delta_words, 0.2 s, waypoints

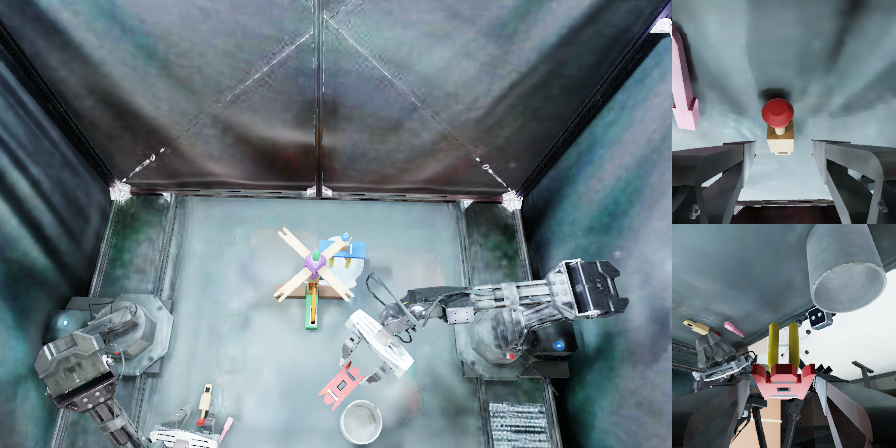R 71 997 136, -47 75 -47, 70 0 -71, 43. L -286 1200 73, 7 77 64, -99 0 12, 43. Camera 1228, 3 90 43, 100 -3 0

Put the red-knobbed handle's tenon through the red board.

R right 0 close 43 L right 2 down 7 away 4 tipaway 0 open 1
